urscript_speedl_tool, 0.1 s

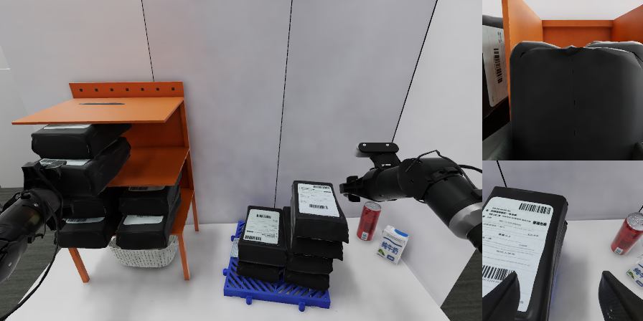R 278 329 490, -1 63 78, 100 -1 2, 55. L -382 270 453, -13 0 99, 0 -100 0, 62. Camera 683, 0 45 89, 100 1 0

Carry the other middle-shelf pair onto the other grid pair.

speedl(in_tool([0.000, 0.000, 0.000, 0.00, 0.00, 0.00]), a=5) # right
rq_move(115) # right
speedl(in_tool([-0.090, -0.001, -0.041, 0.00, -0.26, 0.03]), a=5) # left
rq_move(200) # left
